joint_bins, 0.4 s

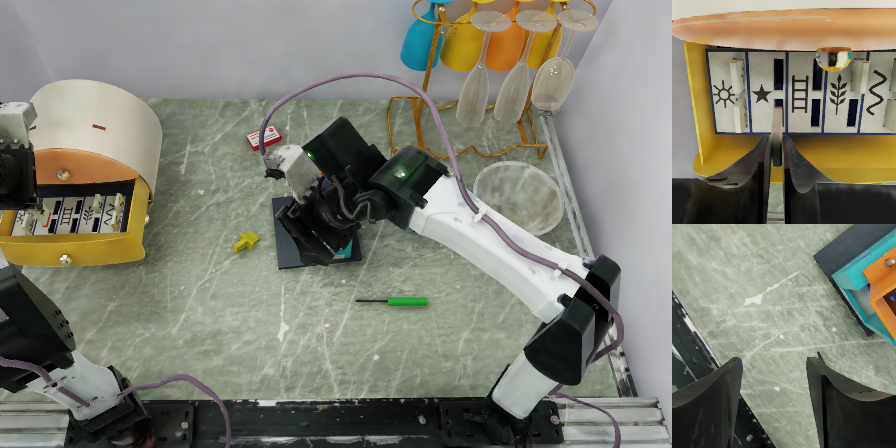R joints 50 94 95 -58 -13 -6, 220 8 241, 19 55 -81, 87 -48 -12, 45. L joints 29 90 87 -60 13 25, 315 460 215, 52 2 -86, 3 -100 -1, 7. Camera -180 3 960, 52 -4 -85, -2 -100 3

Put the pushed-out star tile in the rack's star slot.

128 128 128 128 128 128 133 128 128 128 128 128 128 0
